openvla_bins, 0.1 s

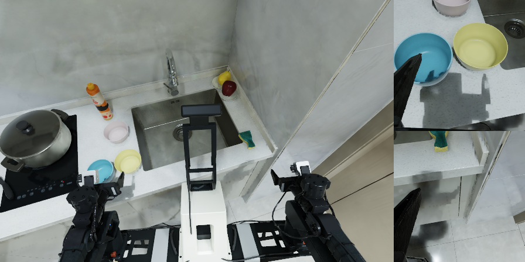R 339 151 821, -8 -45 89, 99 -10 4, 101. L -330 165 796, -8 -53 84, 99 -11 2, 101. Camera 1131, 0 -54 -84

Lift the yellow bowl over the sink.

128 128 128 128 128 128 255 128 126 129 122 127 132 155
